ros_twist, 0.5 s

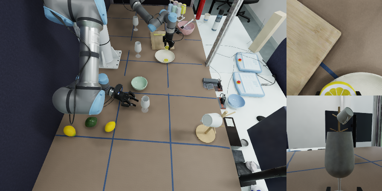R 335 -535 61, 93 -35 -12, -35 -94 0, 44. L 592 139 72, 0 0 -100, 66 -75 0, 58. Camera 418 -1122 1004, -3 57 -82, 100 6 1

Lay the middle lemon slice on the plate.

right_twist: {linear: {x: 0.000, y: 0.000, z: 0.000}, angular: {x: 0.00, y: 0.00, z: 0.00}}
right_gripper: {position: 0.044}
left_twist: {linear: {x: 0.002, y: -0.015, z: -0.076}, angular: {x: 0.00, y: 0.00, z: 0.05}}
left_gripper: {position: 0.017}
